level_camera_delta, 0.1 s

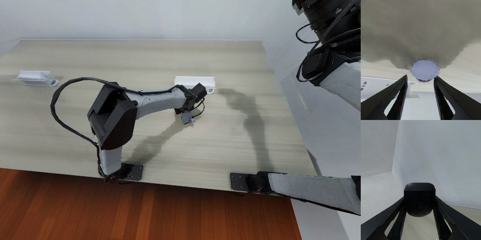R 241 64 379, -58 -42 70, 58 39 71, 52. L -18 533 322, -18 87 47, -93 1 -37, 52. Camera 564, -4 92 40, 100 4 0

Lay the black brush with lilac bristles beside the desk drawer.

R508549479468496481494 L495509503498499502490
